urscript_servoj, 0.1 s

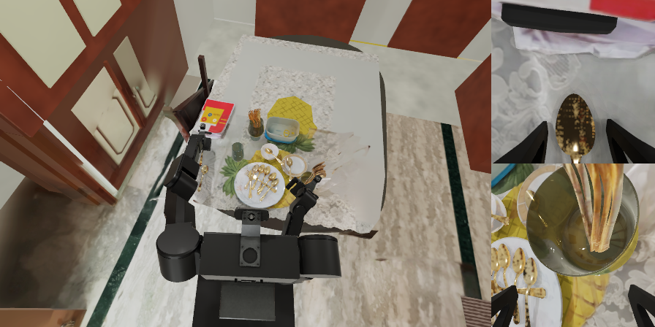R joints -2 -10 -11 -119 0 -24 81, 373 -239 119, 60 -3 -80, -52 -78 -36, 99. L joints 57 -13 -45 19 46 -3 -47, 665 264 17, 40 -4 -91, -7 -100 1, 52. Camera -132 13 1248, 49 1 -87, 4 -100 1
servoj([-0.0334, -0.1828, -0.1884, -2.0689, -0.0022, -0.4236, 1.4162]) # right
rq_move(2) # right
servoj([0.9945, -0.2275, -0.7876, 0.3385, 0.7984, -0.0538, -0.8188]) # left
rq_move(123) # left

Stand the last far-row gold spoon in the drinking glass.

servoj([1.0151, -0.2051, -0.7987, 0.2654, 0.7885, -0.0782, -0.7932]) # left
rq_move(121) # left
